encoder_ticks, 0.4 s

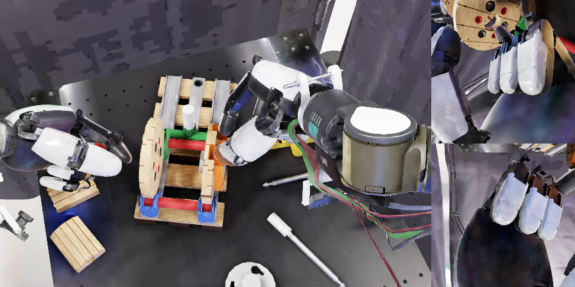R joints -12 -70 53 -64 -56 61, 475 -29 135, 22 85 -48, -89 37 27, 27, tips 33 96 71, 33 43 77, 25 75 6, 39 75 -6, 52 74 -22. L joints 27 -86 129 110 -60 -122, 499 110 110, -37 -93 0, 56 -22 -80, 47, tips 22 -104 71, 21 -32 73, 23 -72 9, 39 -70 -3, 56 -67 -12. Camera 171 74 698, 47 -14 -87, -29 -96 0
1907,1253,2646,1318,1410,2743,27,33,96,71,33,43,77,25,75,6,39,75,-6,52,74,-22,2353,1068,3518,3299,1370,657,47,22,-104,71,21,-32,73,23,-72,9,39,-70,-3,56,-67,-12

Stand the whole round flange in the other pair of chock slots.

1895,1248,2674,1361,1445,2730,25,33,96,71,33,43,77,25,75,6,39,75,-6,52,74,-22,2353,1068,3518,3299,1370,657,53,22,-104,71,21,-32,73,23,-72,9,39,-70,-3,56,-67,-12
